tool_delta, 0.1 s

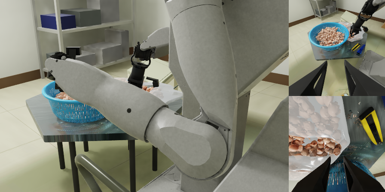R -58 499 1276, -23 97 2, -10 -1 -99, 35. L -221 331 952, 2 53 85, 100 0 -2, 46. Camera 571, 0 36 93, 100 1 0

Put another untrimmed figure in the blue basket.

R499500506501499500501 L500500500500500500501
